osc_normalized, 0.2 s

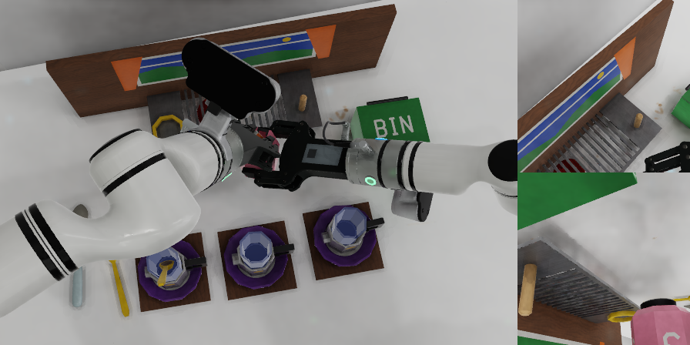R 444 4 116, 38 78 -50, -90 44 1, 52. L 447 6 168, 37 -35 -86, -69 -72 0, 21. Camera 174 51 929, 29 -5 -96, -16 -99 0

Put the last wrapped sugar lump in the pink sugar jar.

[0.000, 0.000, 0.000, 0.000, 0.000, 0.000, 0.66, -0.013, 0.007, -0.043, 0.000, 0.000, 0.000, 0.49]
